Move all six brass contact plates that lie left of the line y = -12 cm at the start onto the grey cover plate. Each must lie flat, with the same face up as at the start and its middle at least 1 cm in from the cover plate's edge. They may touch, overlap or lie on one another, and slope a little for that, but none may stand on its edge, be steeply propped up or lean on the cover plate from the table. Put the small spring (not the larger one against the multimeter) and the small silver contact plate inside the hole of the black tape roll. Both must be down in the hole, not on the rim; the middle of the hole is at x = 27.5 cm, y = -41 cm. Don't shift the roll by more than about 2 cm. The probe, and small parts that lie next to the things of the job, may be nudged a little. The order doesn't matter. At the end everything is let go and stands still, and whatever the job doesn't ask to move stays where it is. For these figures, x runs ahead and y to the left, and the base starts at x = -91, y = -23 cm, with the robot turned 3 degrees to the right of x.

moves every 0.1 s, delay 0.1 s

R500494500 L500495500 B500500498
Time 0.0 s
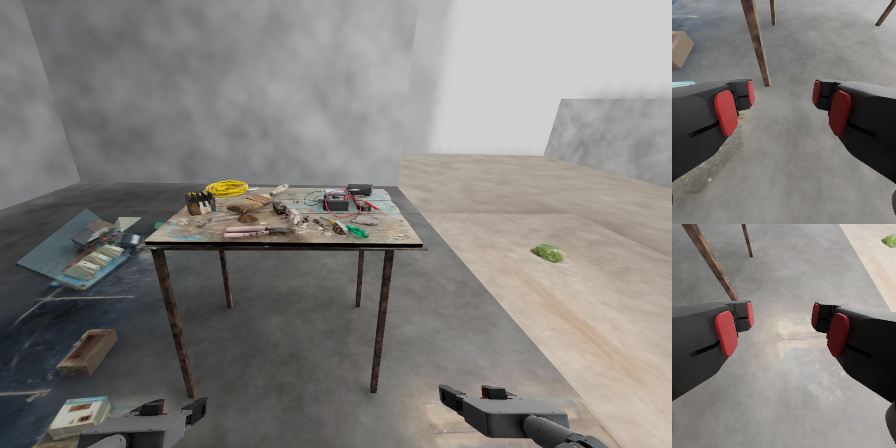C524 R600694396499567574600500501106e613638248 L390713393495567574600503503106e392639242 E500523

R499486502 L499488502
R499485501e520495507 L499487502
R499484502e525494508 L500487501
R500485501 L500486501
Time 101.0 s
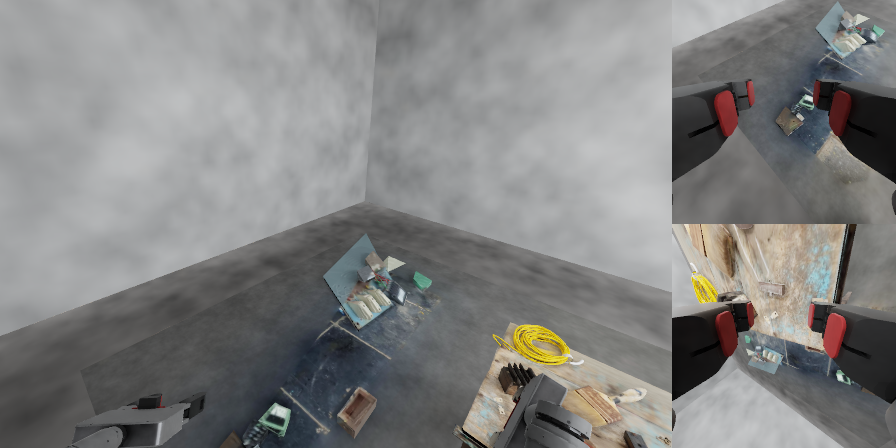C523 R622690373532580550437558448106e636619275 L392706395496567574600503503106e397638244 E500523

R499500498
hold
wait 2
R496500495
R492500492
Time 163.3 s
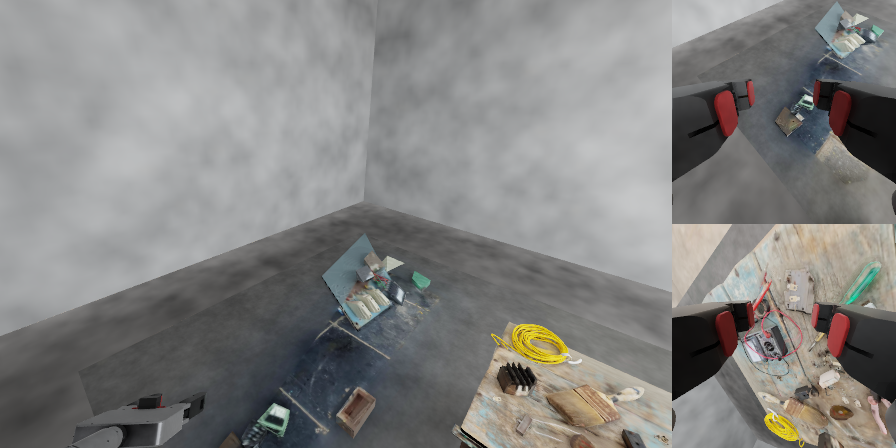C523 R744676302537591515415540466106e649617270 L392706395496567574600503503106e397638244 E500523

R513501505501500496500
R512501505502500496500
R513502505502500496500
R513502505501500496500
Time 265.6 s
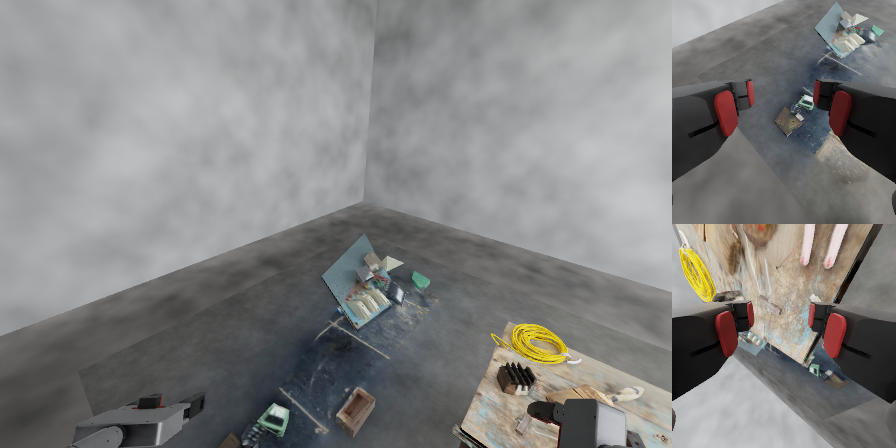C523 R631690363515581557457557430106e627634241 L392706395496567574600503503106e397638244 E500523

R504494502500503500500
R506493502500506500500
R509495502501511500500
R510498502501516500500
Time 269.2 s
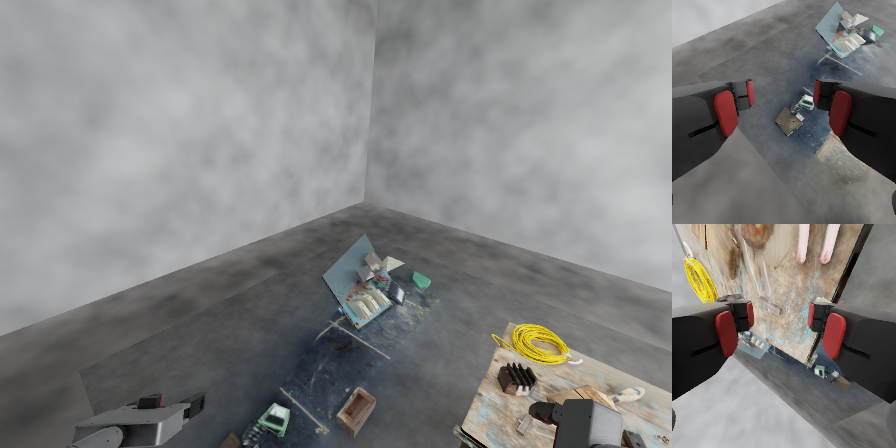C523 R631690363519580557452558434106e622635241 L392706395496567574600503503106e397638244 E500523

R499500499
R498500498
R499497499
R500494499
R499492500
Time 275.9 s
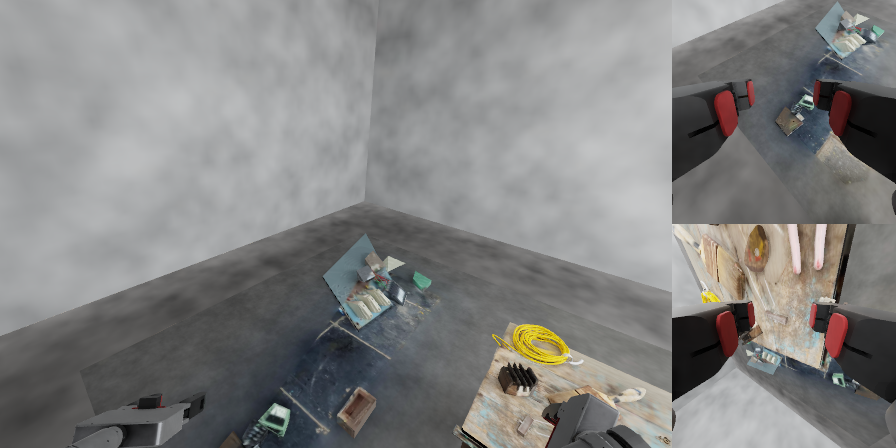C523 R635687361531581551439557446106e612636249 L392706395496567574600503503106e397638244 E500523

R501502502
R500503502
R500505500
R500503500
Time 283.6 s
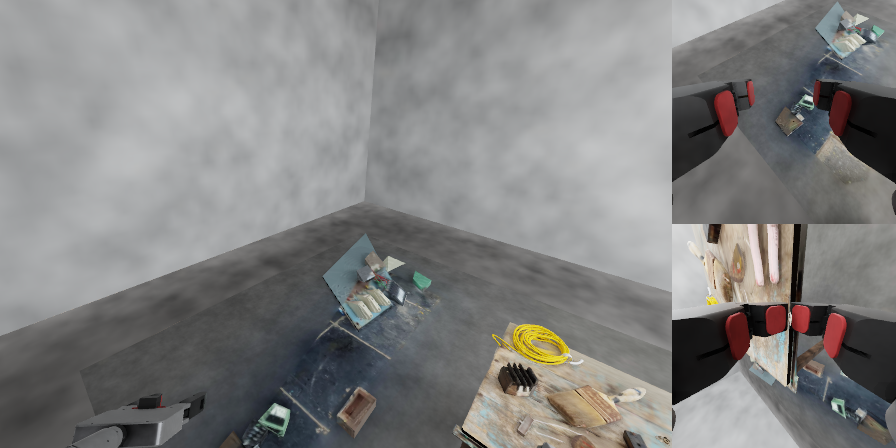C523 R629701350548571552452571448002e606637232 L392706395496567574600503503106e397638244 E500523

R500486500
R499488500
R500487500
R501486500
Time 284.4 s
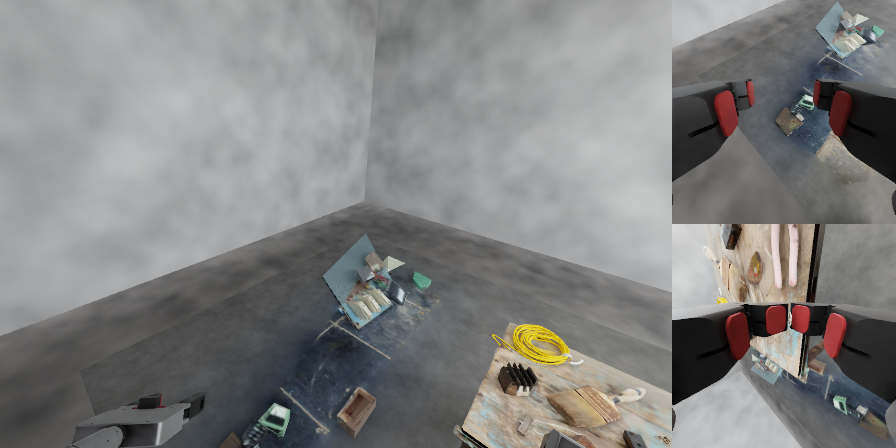C523 R629690350548571552452571448002e605637235 L392706395496567574600503503106e397638244 E500523

R500495500
Re505500503
Re505500502
hold
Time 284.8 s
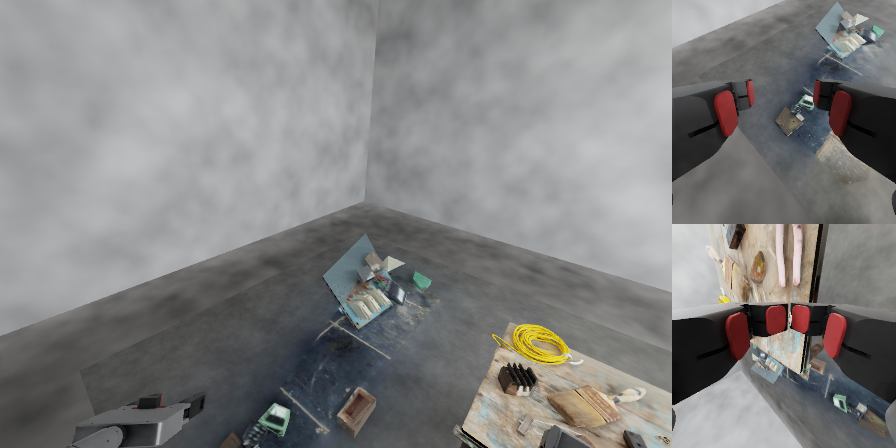C523 R628688350548571552452571448002e605637237 L392706395496567574600503503106e397638244 E500523

hold
hold
R505500500e502500501
R520499501499502497500e505500503
R540497500497503494500e508500508
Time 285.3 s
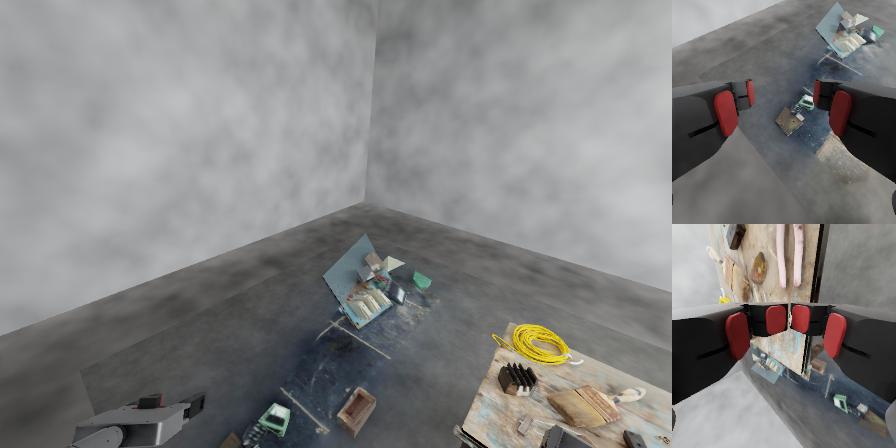C523 R630688350548571552452571448002e606637237 L392706395496567574600503503106e397638244 E500523

R559494500496504493500e513500510
R576491497495507491500e517499514
R588487492494508490500e520498517
R597483486492509491500e523497518
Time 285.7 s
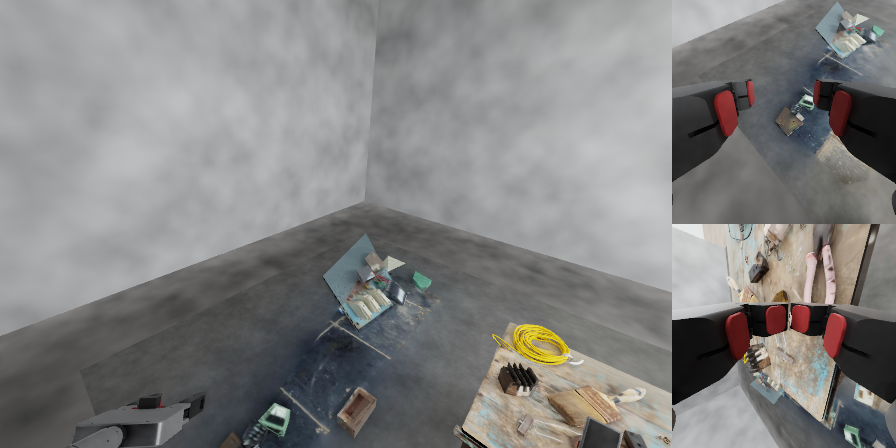C523 R663684349562567541457573446002e613637243 L392706395496567574600503503106e397638244 E500523

R604481477491511492500e524495520
R606479468492513494500e526494520
R603480459492514497500e527492520
R598481451492514500500e527490521
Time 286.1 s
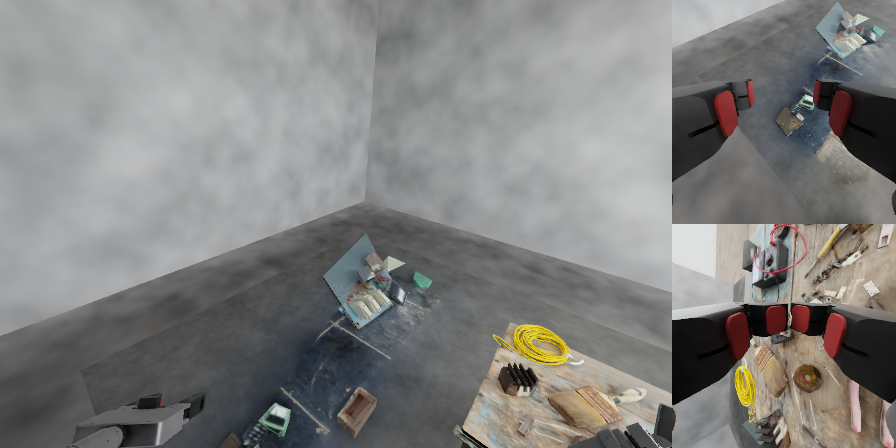C523 R702677338573564523455570445002e622635250 L392706395496567574600503503106e397638244 E500523

R589485444493514503500e526489519
R576492441495513506500e525488518
R562499441497512509500e524487517
R547506443499511511500e523486517
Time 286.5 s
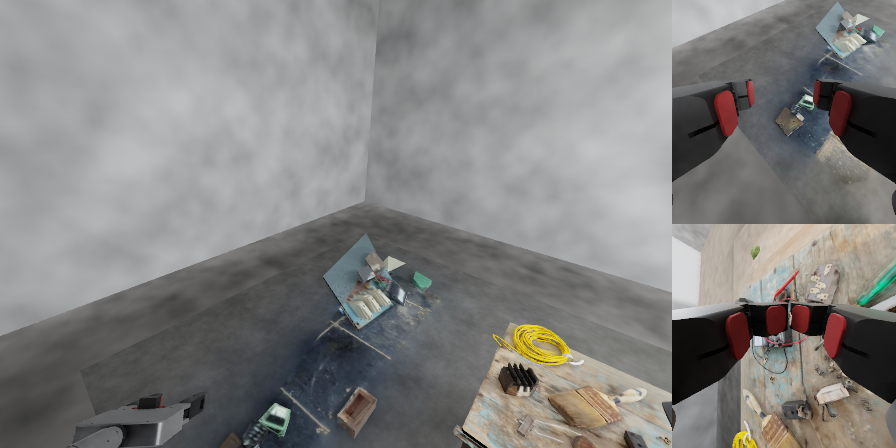C523 R741673310570572499438560449002e634629260 L392706395496567574600503503106e397638244 E500523

R533513451501509513500e521485516
R522519459503507515500e520485515
R511522470506505515500e518485514
R503523481508503514500e515487511
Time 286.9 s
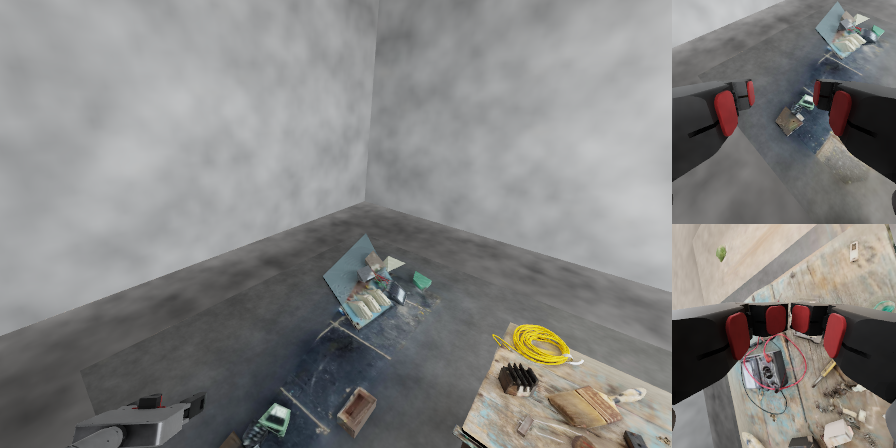C523 R752680293555583495423548457002e642624265 L392706395496567574600503503106e397638244 E500523

R496523491509501513500e513488510
R493521499510500512500e511489509
R492517505509500510500e510489507
R492512507508499507500e507492505
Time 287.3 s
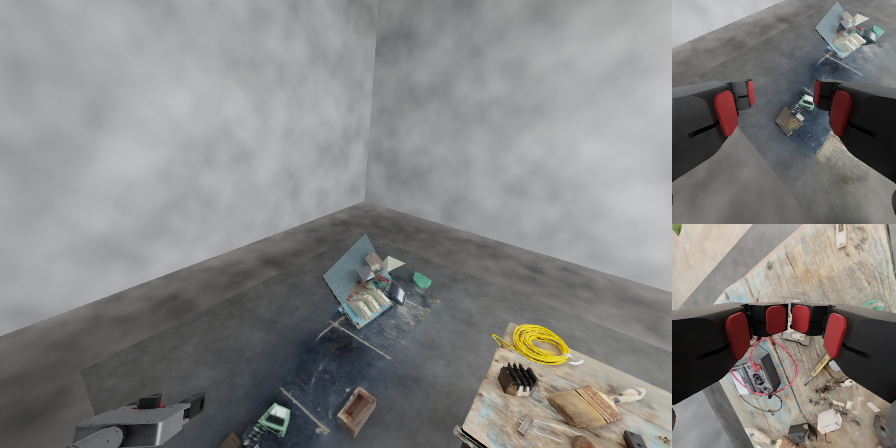C523 R749691290536593507414536465002e647619270 L392706395496567574600503503106e397638244 E500523

R494508507506499505500e505494504
R496505504503500503500e504496502
R499501502e502498501
hold
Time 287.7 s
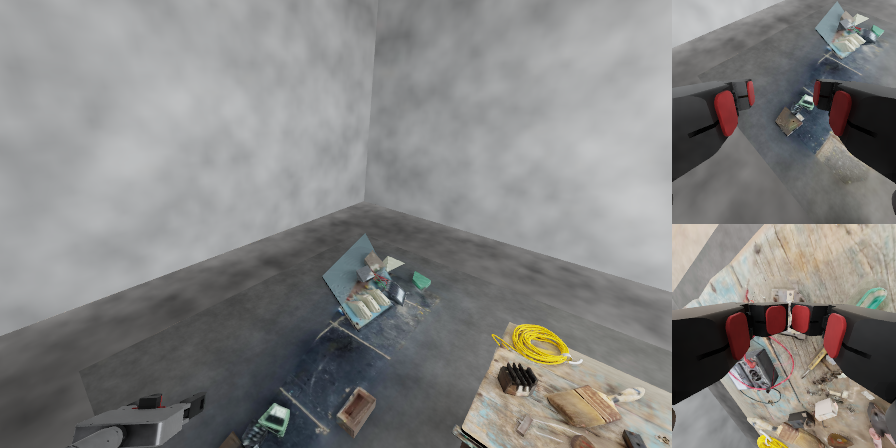C523 R747693292532594512412534466002e649617271 L392706395496567574600503503106e397638244 E500523

hold
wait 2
R500502500
R500504500
R501503500
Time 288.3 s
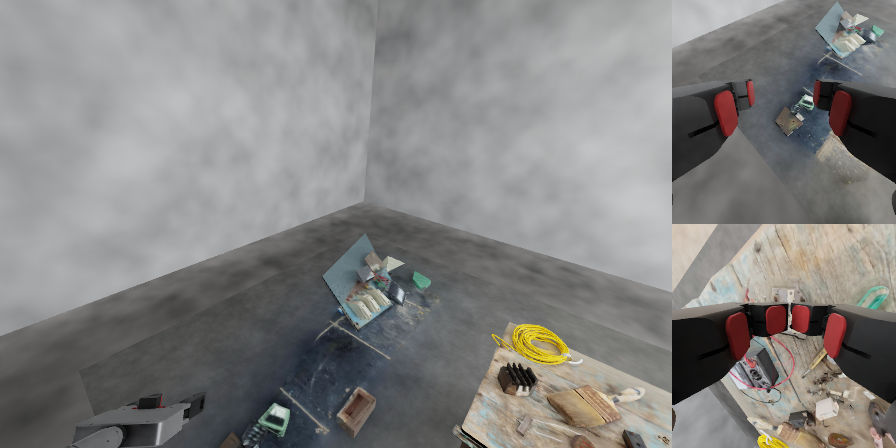C523 R748693292532594512412534466002e649617271 L392706395496567574600503503106e397638244 E500523

R500503500
R500504500
R500504500
R500503501
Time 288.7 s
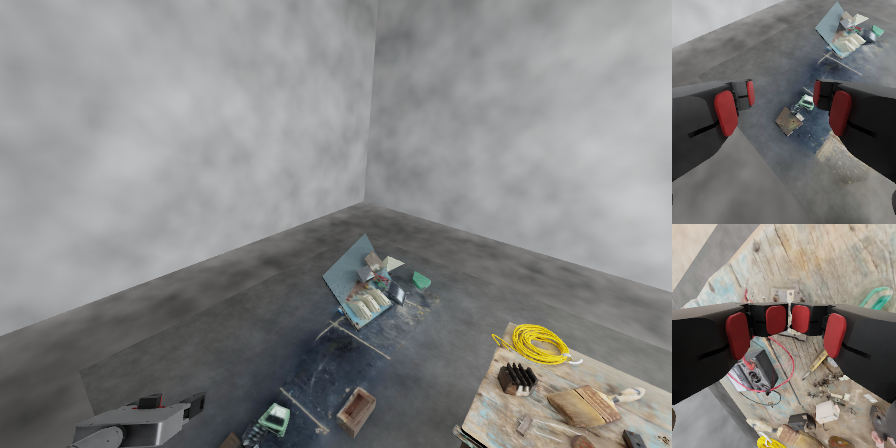C523 R748695292532594512413534466002e649617271 L392706395496567574600503503106e397638244 E500523

R500503501e502502493
R501504500e502503491
R501504500
R500503500
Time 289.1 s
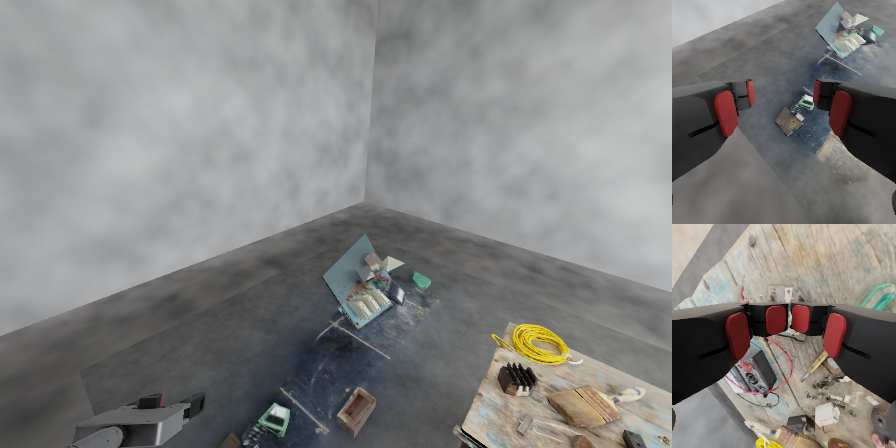C523 R747697292531594513412534466002e649618269 L392706395496567574600503503106e397638244 E500523

R500503500
hold
hold
hold
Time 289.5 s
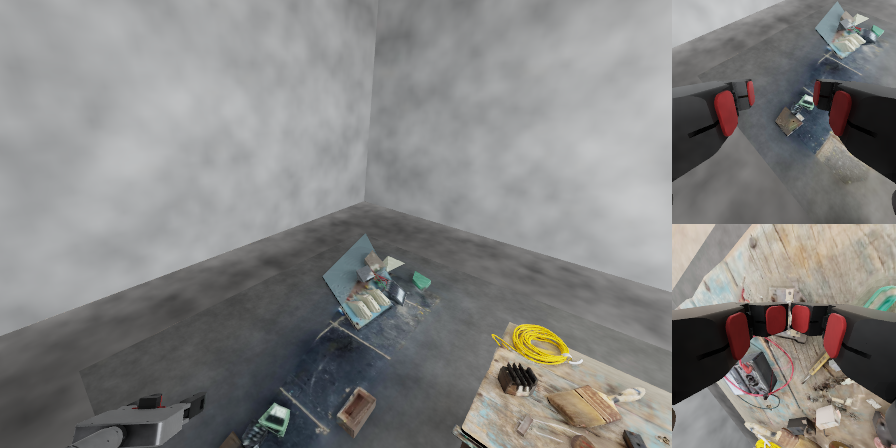C523 R748697292532594512413534466002e649618268 L392706395496567574600503503106e397638244 E500523

hold
R500500500500500500505
R500500500500500500505
R500500500500500500505
hold
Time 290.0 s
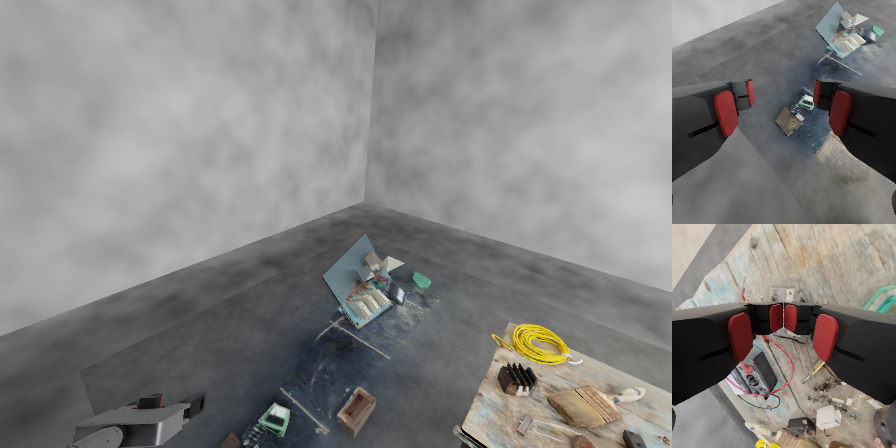C523 R748697292532594512413534466003e649618268 L392706395496567574600503503106e397638244 E500523

hold
hold
hold
R499500500
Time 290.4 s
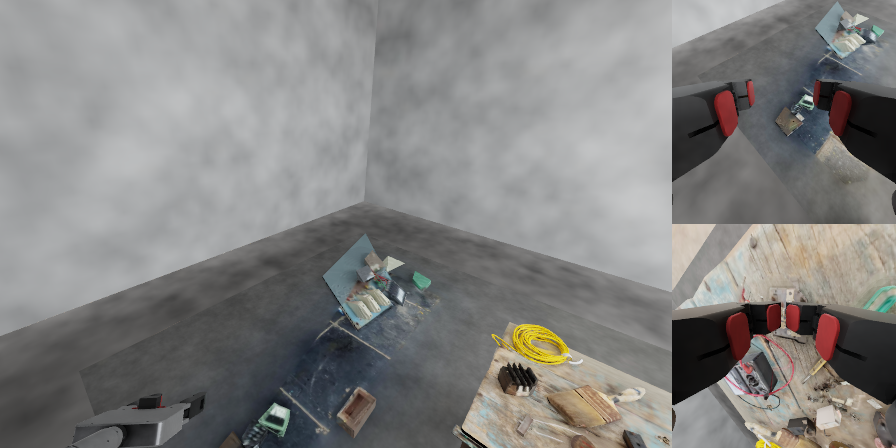C523 R748697292532594512413534466003e648619268 L392706395496567574600503503106e397638244 E500523

R497500499
R495499500
R496498499
R498499499
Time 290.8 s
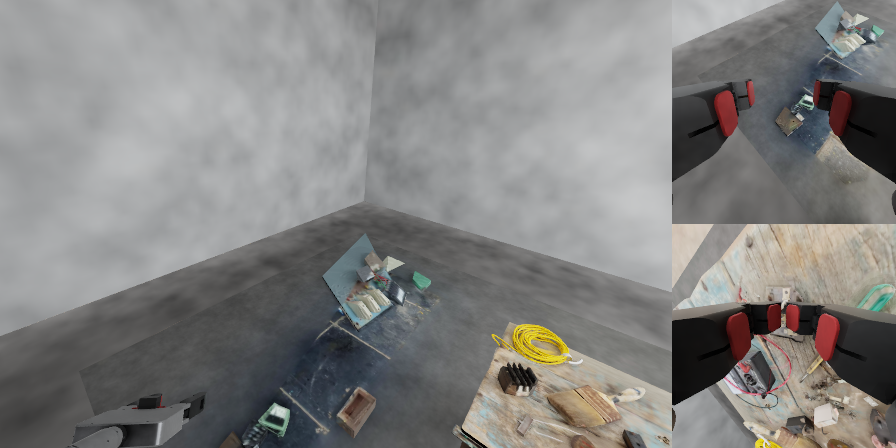C523 R746697292532594512412534466003e648619268 L392706395496567574600503503106e397638244 E500523

hold
hold
hold
hold
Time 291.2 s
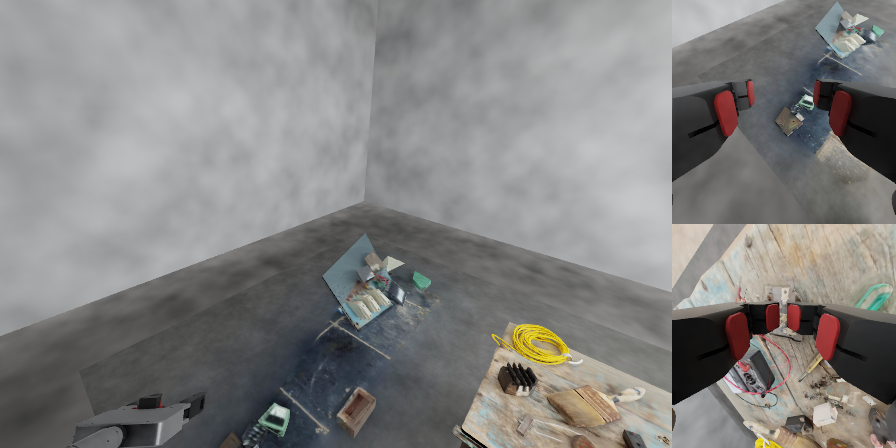C523 R746697292532594512412534466007e647619268 L392706395496567574600503503106e397638244 E500523

hold
hold
hold
hold
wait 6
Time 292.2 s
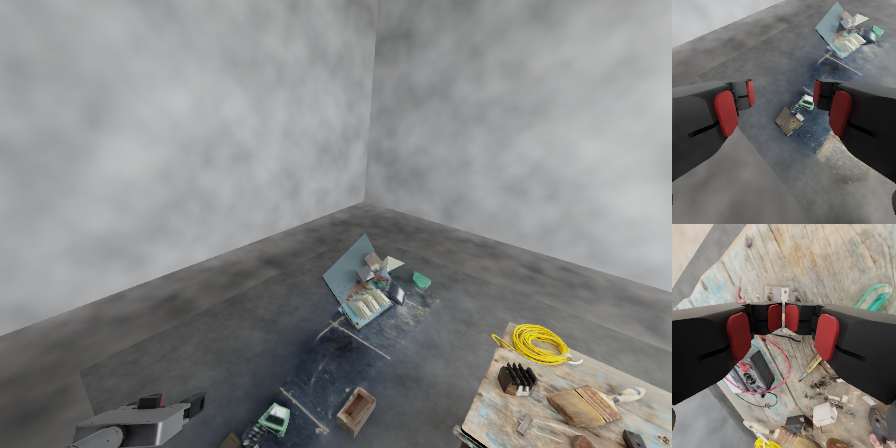C523 R746697292532594512412534466004e647619268 L392706395496567574600503503106e397638244 E500523

hold
hold
hold
hold
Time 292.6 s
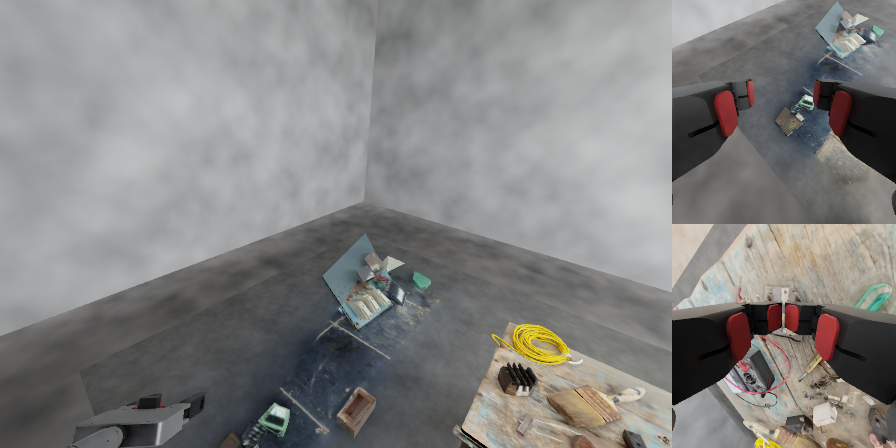C523 R746697292532594512412534466003e647619268 L392706395496567574600503503106e397638244 E500523

hold
hold
hold
hold
hold
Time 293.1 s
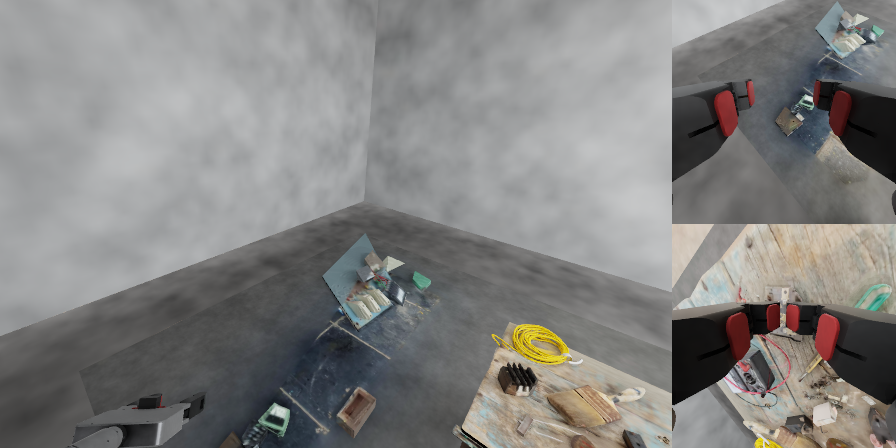C523 R746697292532594512412534466004e647619268 L392706395496567574600503503106e397638244 E500523

hold
hold
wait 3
R498494499499500504540
R497489499497500508540
